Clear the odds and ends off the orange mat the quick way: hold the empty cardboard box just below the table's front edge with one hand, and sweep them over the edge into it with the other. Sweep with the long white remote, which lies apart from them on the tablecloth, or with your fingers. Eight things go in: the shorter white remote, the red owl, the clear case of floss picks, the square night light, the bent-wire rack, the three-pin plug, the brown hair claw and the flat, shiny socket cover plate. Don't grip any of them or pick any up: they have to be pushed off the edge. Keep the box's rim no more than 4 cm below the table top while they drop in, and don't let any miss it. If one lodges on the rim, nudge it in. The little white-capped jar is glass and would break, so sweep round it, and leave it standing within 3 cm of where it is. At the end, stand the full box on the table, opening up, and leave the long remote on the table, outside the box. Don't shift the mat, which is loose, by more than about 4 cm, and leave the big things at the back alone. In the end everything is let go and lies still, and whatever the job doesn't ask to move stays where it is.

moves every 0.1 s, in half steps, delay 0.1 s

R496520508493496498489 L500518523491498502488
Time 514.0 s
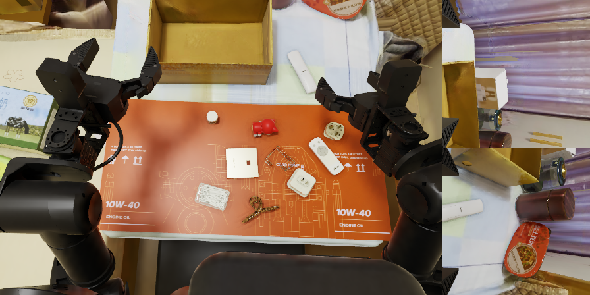C576 R574652331490558581599500512108e589647211 L457624337516528595599499484108e443652210

R494538515488492497489 L498536547481494502488
R492546519485488497491 L500540561481494502490
R494530512490492497495e532488525 L502520542488498501495e487492555
R495530514490492497489e535486526 L501526540486496501487e487490555
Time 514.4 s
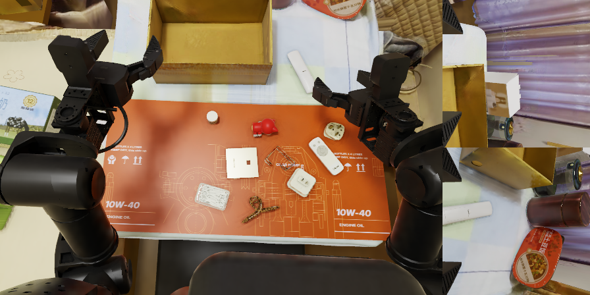C576 R572659334487565575598499518097e593645217 L458631345513540591599498487096e443651223

R495540516486490495490 L494536551482492504488
R493544521485490494491 L501542560480494503490
R493528513490494497500 L504526540487498500500
R495530514490492497488e531480529 L504524540487496500487
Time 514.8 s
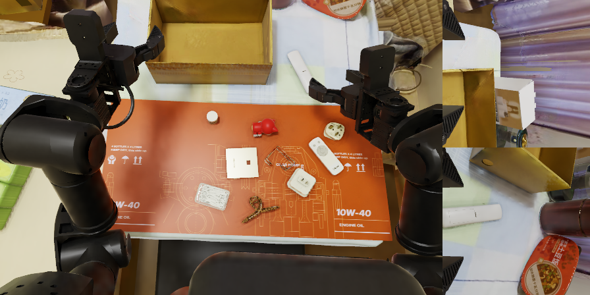C576 R571666337485571569597498523087e598643222 L456638354508550586600499491084e443649235

R492540516486490495490e539474538 L499536551481494502488
R500544520485490494492 L503538556481496502491e503470569
R497528515490494497500 L502524539487496500500e493478546
R497522512493494498488 L497522532488496501487
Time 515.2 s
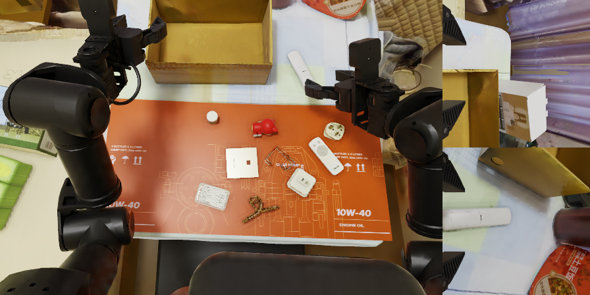C576 R570674340482577561595499530077e603639229 L457646364505560580600499495073e444644246

R496524511493494498489 L495520532488496501487
R500522510492496496491 L498520530488498501490
R497518510493496498500e523478523 L496518524491498502500
R498512507e529476518 L498514520494498502500
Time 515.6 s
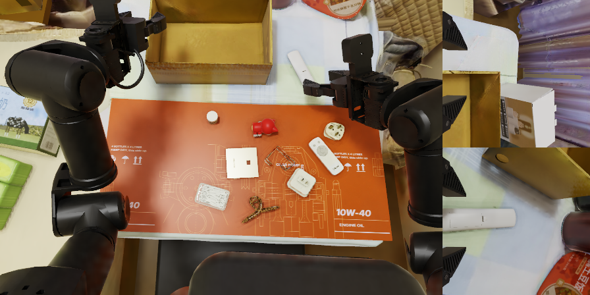C576 R569678341481580557594499533066e605637233 L457650369503566575600499497061e443641252

R506512505498498497500 L499510516496498501500
R501512504496496498500 L501506514497498500500
R498510504 L503506513496498501500
R501508507496498498500 L501508512e481486515
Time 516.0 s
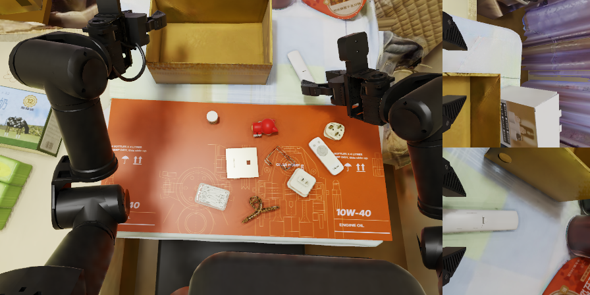C576 R568681342480582554594499535066e608633236 L456652372501568573600500499061e443638255

R498510504e515482516 L503506513494500499500e475484514
R501504504e519482511 L489508509
R506504501 L498500504
hold
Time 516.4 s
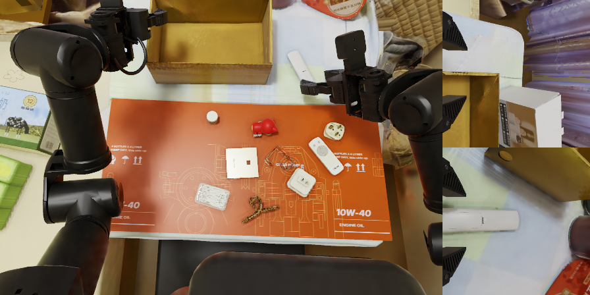C576 R568682343480583553593499536066e610631238 L456653374501570571600500499061e441636258

hold
hold
R501502502 L500504503501500502494
R500502503 L501510507501500502494
R500504503 L501514507500500500495
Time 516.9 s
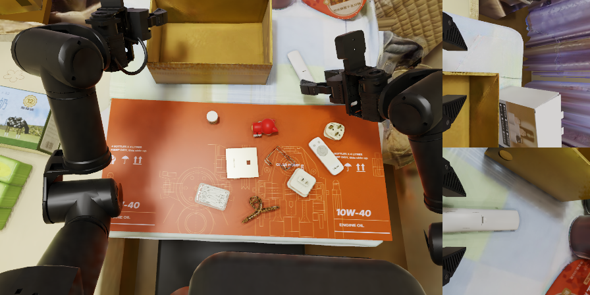C576 R568683343480583553593499536066e611631238 L456654374501570572600500499057e439636258

R498504501e512488503 L501514507e473494498
R498506501e515486503 L501514507e466492499
R504506502 L496516508
R501506502 L502514509
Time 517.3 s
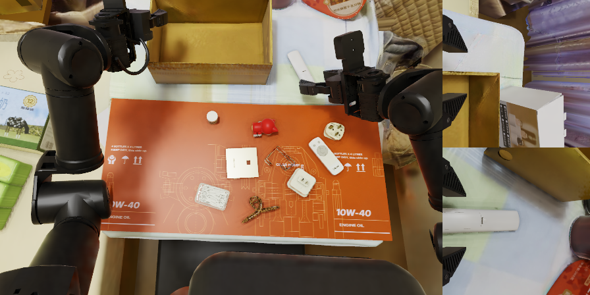C576 R568683344480583553593499536066e612629238 L457656375501570571600500499055e436635257

R498504501 L502512509
R501504502 L500510510e474490500
R500504503 L502510509e470488501
R498506501e511490504 L495514506500502503488
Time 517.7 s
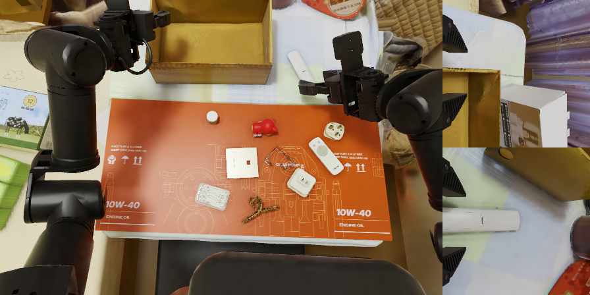C576 R568684344480583553593499536066e612629238 L457659377501570571600499499055e433634257

R498506501e511488504 L501514502500502500488
R504506502 L498514501500500500491
R500504503 L500516500
R500504503 L500516500
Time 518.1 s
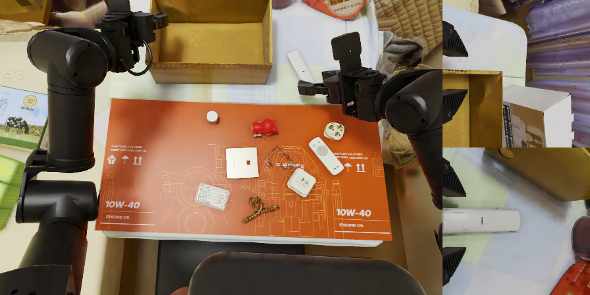C576 R568685344481583553593499536066e614628239 L457662378501570571600500498044e431634256

R498506501 L500516500
R498506501 L499516498
R497506502 L499516498
R496506501 L500516500e488498494
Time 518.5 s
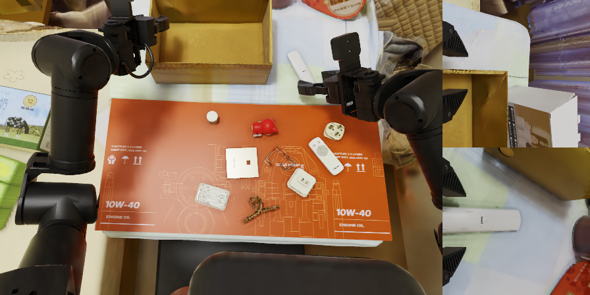C576 R568686345481583553593499536066e613628239 L457665378501570571600500498044e430634256

R496504501 L500514500e488498494
R497508500500498500494e504494502 L497514500500500500493
R497514500500498500494e506496501 L500514500500500500493
R502516499500500500495 L500518500500500500494
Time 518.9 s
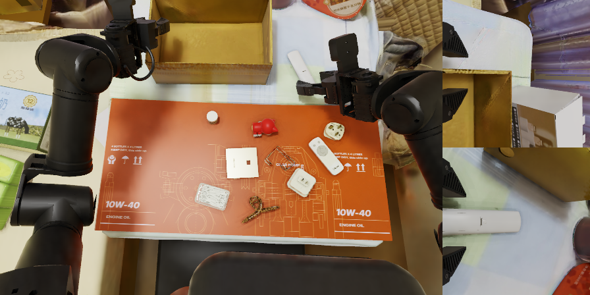C576 R567687345480582553593499536063e614628239 L457667378502570571600500498041e429634255

R503510500 L500510500
R502510499 L497508500
R502510499 L498506501
R500510497 L500508500
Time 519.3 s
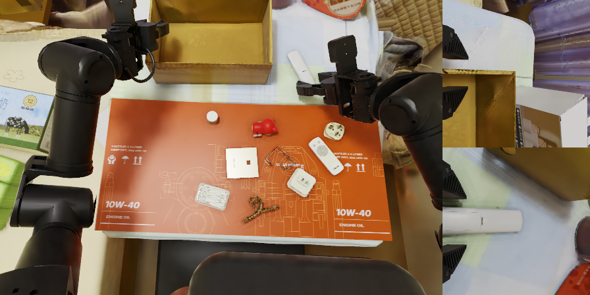C576 R567689345480582553593499536060e614628239 L457669378502570571600500498037e429635254

R500510497 L500508500
R500510497 L500508500
R500510497 L500508500
R500512497 L500508500
